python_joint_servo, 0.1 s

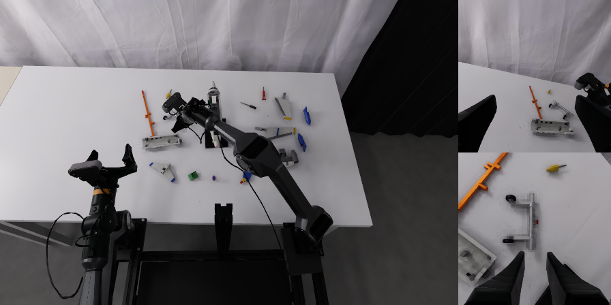R joints 41 144 -128 -14 50 4, 438 133 79, 48 25 -84, 72 -66 22, 27. L joints 5 5 1 -20 3 8, 192 315 230, 99 12 -5, 13 -98 17, 100. Camera -191 -29 918, 49 -1 -87, 2 -100 2
right.servo_j([0.714, 2.511, -2.232, -0.237, 0.866, 0.064])
right.gripper.move(0.027)
left.servo_j([0.090, 0.081, 0.009, -0.357, 0.049, 0.143])
left.gripper.move(0.100)

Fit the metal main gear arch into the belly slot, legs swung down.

right.servo_j([0.718, 2.540, -2.238, -0.245, 0.843, 0.074])
